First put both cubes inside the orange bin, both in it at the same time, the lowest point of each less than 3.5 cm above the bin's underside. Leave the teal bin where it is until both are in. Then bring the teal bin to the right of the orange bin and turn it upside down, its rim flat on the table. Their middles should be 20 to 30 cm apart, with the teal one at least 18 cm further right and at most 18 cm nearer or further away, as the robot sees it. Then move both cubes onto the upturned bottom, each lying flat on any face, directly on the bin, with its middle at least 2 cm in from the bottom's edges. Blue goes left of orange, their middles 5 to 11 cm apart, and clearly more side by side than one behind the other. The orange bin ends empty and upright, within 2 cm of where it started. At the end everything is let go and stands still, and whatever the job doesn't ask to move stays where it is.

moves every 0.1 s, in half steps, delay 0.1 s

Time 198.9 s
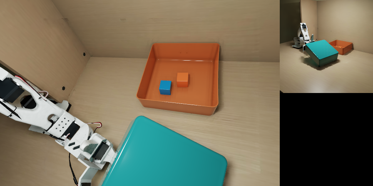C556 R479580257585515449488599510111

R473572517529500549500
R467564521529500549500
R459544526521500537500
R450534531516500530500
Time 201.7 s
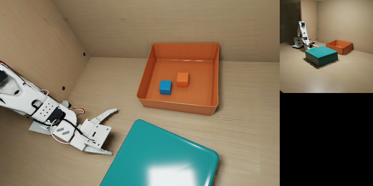C556 R462598273570561462458492410099

hold
R499486502504502502494
R497472501508506501494
R498456499509508499487
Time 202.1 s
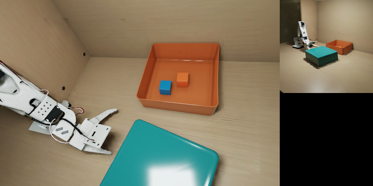C556 R462596273569562463458493410095

R496452500511510500490
R497444501513512499484
R499440502514512497489
R516430513519508497481
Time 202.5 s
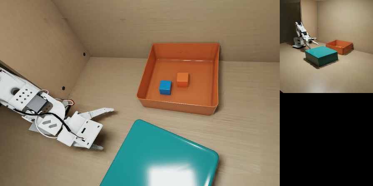C556 R460588274564568465452499412079

R528426527524504499486
R555444551527494503485
R573468569527486507492
R578488578524480514492
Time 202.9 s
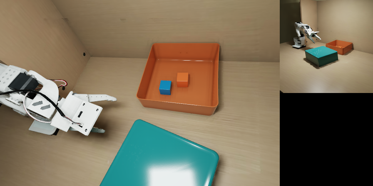C556 R468576282563574478453514413059

R579490576518482514500
R573496569511482511500
R566496564507482509500
R559500557502484510500
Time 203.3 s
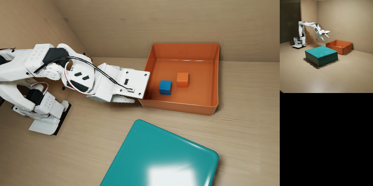C556 R483575297557582495464520409054

R553504550501484507500
R544528540501488509500
R539548536500490511500
R524554521499496513500
